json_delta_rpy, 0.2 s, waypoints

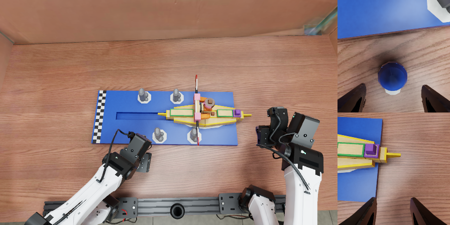R 239 -305 166, 56 1 -83, 1 -100 0, 39. L 173 147 51, 26 -6 -96, -19 -98 1, 65. Camera 32 32 909, 36 -1 -93, -4 -100 0

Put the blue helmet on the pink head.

{"right": {"rotation": {"roll": 0.1, "pitch": 0.1, "yaw": 0.0}}, "left": {"position": {"x": -0.7, "y": 1.8, "z": -18.4}, "rotation": {"roll": 1.1, "pitch": 1.5, "yaw": 0.5}, "grip": 0.70}}
